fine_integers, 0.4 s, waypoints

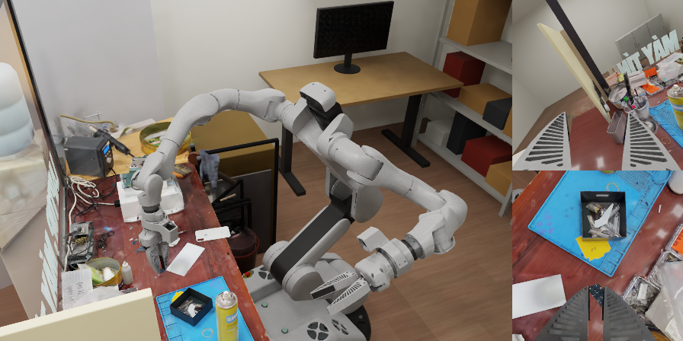R 615 -41 107, 6 14 -99, 92 38 11, 22. L 400 555 410, 95 -11 -29, -25 -82 -52, 99. Base. Camera 912 1075 1275, -43 -70 -56, -85 53 0
61474,-4107,10671,-17122,-25850,-2313,2249,39995,55493,41008,-21852,7844,-16821,9871,0,0,0

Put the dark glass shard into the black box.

57910,8867,10371,-15108,-25863,-3287,1887,39985,55495,41015,-21852,7844,-16821,10038,0,0,10
